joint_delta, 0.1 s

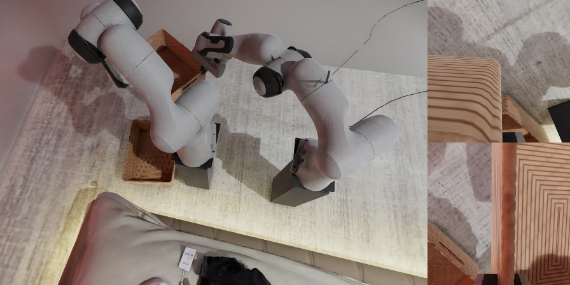R joints -118 53 -15 -119 5 165 36, -383 -598 370, -9 19 -98, -82 54 18, 6. L joints -137 82 4 -51 31 125 101, -475 -318 370, 36 -31 -88, 55 83 -7, 4. Camera 319 -104 1493, -34 -7 -94, -20 98 0

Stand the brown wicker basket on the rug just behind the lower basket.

R493514493533503471506494 L492521501535503488509496
